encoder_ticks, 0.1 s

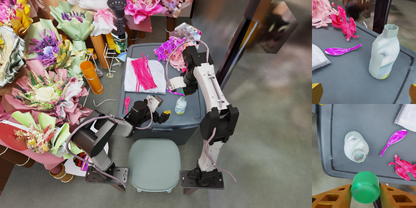R joints 13 108 114 -84 -1 -94, 379 -136 229, 20 7 -98, 93 30 21, 29. L joints -32 94 29 47 13 1, 339 -24 121, 67 -68 -30, -70 -71 5, 94. Camera -156 -10 916, 54 2 -84, 4 -100 1
2197,3275,3346,1091,2036,973,29,1686,3121,2377,2587,2201,2059,94

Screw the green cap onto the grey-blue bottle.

2169,3246,3304,1073,2035,903,18,1661,3217,2389,2686,2224,2071,94
